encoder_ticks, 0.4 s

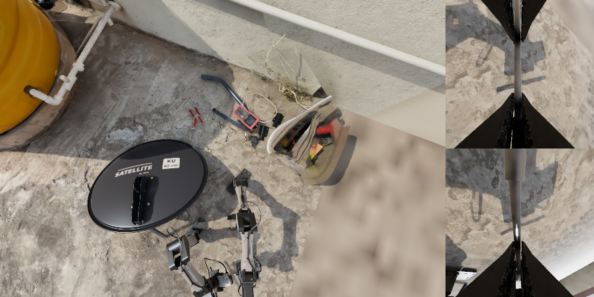R joints 133 129 123 -63 6 -105, -348 162 128, -16 33 -93, -81 50 32, 12. L joints 161 76 49 -40 -31 -77, -302 245 113, -49 -36 -79, -82 50 28, 12. Camera 95 -166 1301, 12 -12 -99, -74 -68 0
3565,3516,3449,1331,2122,859,12,3875,2916,2611,1594,1698,1172,12

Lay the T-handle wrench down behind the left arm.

3565,3516,3451,1332,2121,858,40,3872,2917,2614,1592,1692,1172,0
